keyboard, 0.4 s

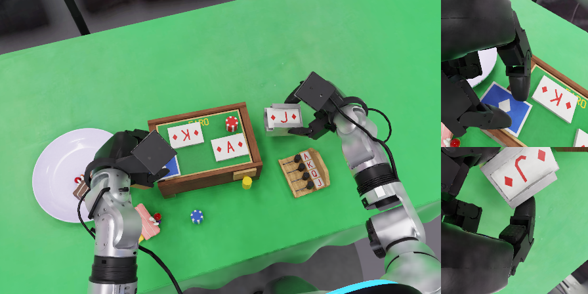R 144 690 367, -65 76 -5, -2 4 100, 53, tips 12 49 133, 10 112 129, -32 41 64. L -107 654 252, 61 79 8, 19 -5 -98, 21, tips 5 -70 122, 6 -99 130, -39 -44 57. Camera 771, 0 92 40, 100 0 0

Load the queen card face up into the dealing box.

R> x17 L> a13 f4 s2 i1 e1 l6 z40 thumb -2 9 2 index -2 -9 2
